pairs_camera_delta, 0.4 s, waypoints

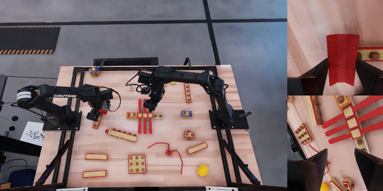R 49 69 933, -17 79 60, 39 -50 77, 43. L -267 85 1033, -2 40 92, -26 88 -39, 43. Camera 1024, 0 -42 -91

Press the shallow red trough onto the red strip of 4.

R: position x=+0 y=+0 z=+0 grip=+1 | L: position x=-2 y=+3 z=+7 rotation rx=-0.2 ry=-0.1 rz=+0.3 grip=-43
